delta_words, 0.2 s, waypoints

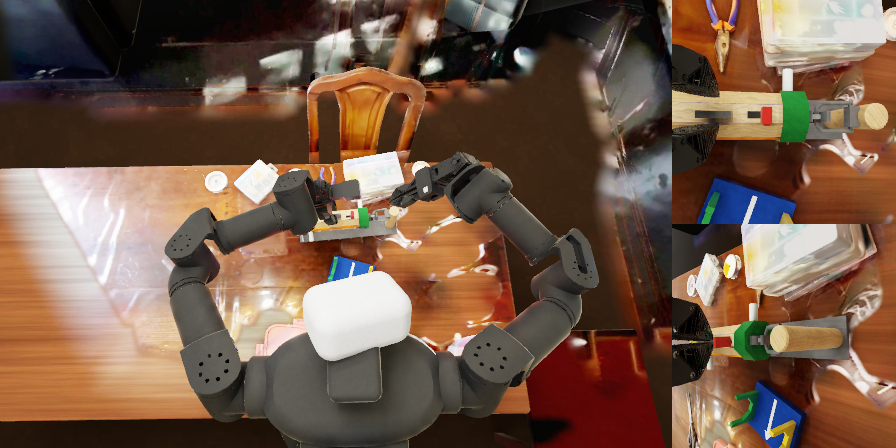R 162 1108 458, -63 78 -6, 9 0 -100, 0. L -8 1178 447, 29 95 10, 9 8 -99, 24. Camera 1325, 0 94 33, 100 0 0

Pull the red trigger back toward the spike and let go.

R right 0 L up 1 near 3 tipaway 0 open 2
